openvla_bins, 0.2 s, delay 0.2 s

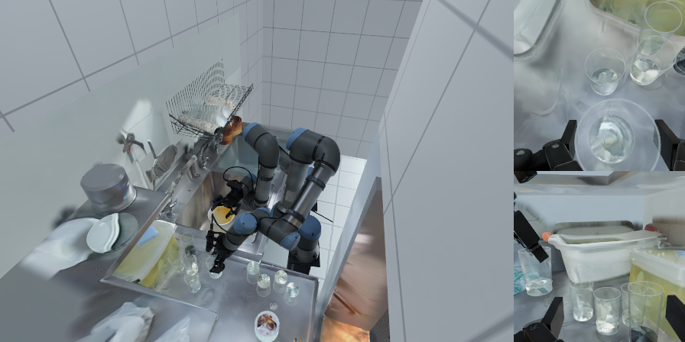R -194 217 1319, -53 56 -64, -85 -34 41, 88. L -188 395 1118, -50 67 55, -5 -66 75, 68. Camera 1604, 0 -76 -66

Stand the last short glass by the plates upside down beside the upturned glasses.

128 128 128 128 128 128 255 128 129 128 129 127 127 81
